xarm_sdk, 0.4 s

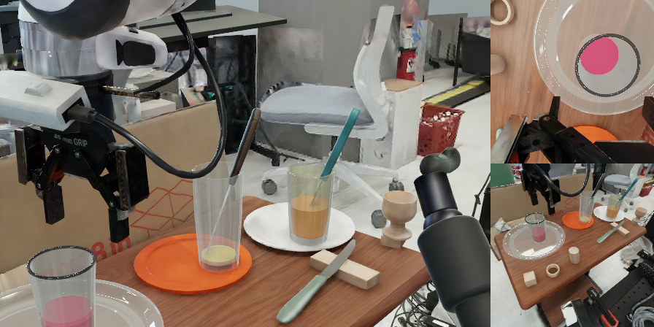R 620 153 133, 0 0 -100, 97 26 0, 82. Camera 72 489 434, 65 -68 -35, -72 -69 0
arm.set_servo_cartesian([620.0, 152.9, 132.7, 180.0, 0.2, 105.1])
arm.set_gripper_position(800)

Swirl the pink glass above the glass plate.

arm.set_servo_cartesian([619.9, 171.1, 144.0, 180.0, 0.9, 105.1])
arm.set_gripper_position(849)
